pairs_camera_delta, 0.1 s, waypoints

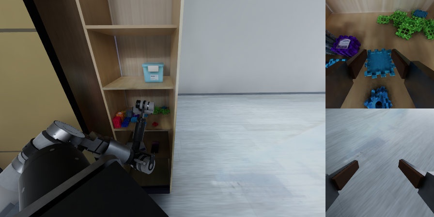R 785 635 481, 50 31 81, 75 31 -58, 74. L -163 49 1002, -1 26 96, 100 0 1, 43. Base. Head 40 29. Camera 584, -1 -88 -48

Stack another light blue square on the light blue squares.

R: position x=+0 y=+1 z=+1 | L: position x=-75 y=+12 z=-15 rotation rx=+0.5 ry=+1.3 rz=+0.8 grip=-15 | base forward=+0 left=+0 turn_left=+0.0 | head pan=-0.2 tilt=-0.1
